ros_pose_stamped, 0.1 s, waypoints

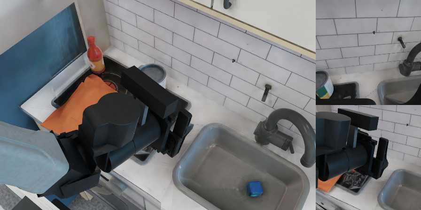R 392 -123 133, 95 -16 -27, -16 -99 1, 60. Camera 113 -278 638, 46 33 -82, 58 -81 0
pose: {position: {x: 0.3923, y: -0.1227, z: 0.1330}, orientation: {x: 0.793, y: -0.059, z: 0.603, w: 0.054}}
gripper: {position: 0.0598}

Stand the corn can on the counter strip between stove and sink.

pose: {position: {x: 0.3828, y: -0.0781, z: 0.1319}, orientation: {x: 0.795, y: -0.063, z: 0.601, w: 0.053}}
gripper: {position: 0.0660}
